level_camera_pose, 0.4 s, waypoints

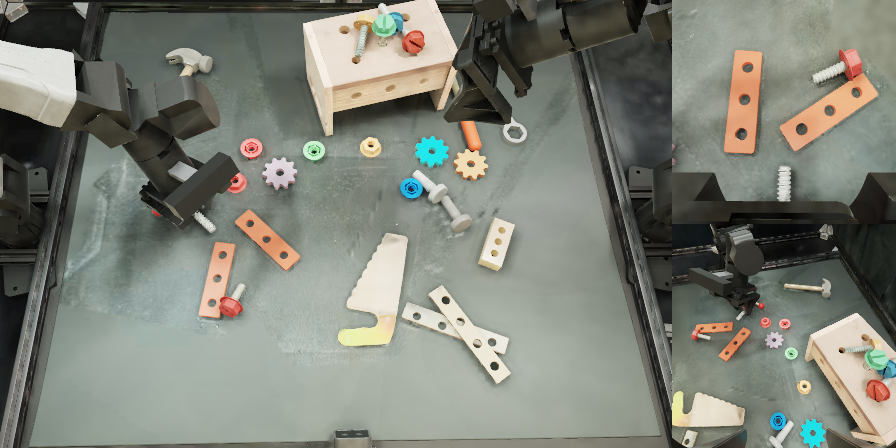R 153 519 396, -74 66 16, 20 -1 98, 74. L -196 739 334, 35 87 -34, -65 -3 -76, 41. Camera 758, 2 92 40, 100 -2 0
R538630349426566516520499598074 L451685334535587466435497424041

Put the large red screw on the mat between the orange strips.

L451670337559577477440522423074
